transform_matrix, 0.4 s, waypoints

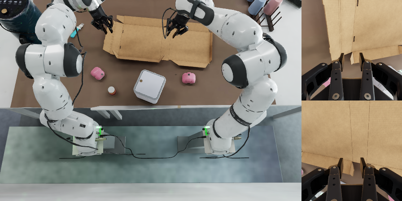R 537 -112 132, -18 39 -90, -16 -92 -36, 36. L 565 265 133, -26 -30 -92, -4 -95 32, 36. Camera -156 16 1131, 27 0 -96, -1 -100 0
right matrix: 0.969 -0.163 -0.184 0.537 -0.081 -0.918 0.388 -0.112 -0.233 -0.361 -0.903 0.132; gripper: 0.036
left matrix: 0.964 -0.039 -0.265 0.565 -0.120 -0.948 -0.296 0.265 -0.239 0.317 -0.918 0.133; gripper: 0.036

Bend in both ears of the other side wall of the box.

right matrix: 0.979 0.205 -0.005 0.694 0.163 -0.762 0.626 -0.177 0.124 -0.614 -0.780 0.107
left matrix: 0.917 -0.380 -0.121 0.726 -0.378 -0.731 -0.568 0.284 0.128 0.567 -0.814 0.116
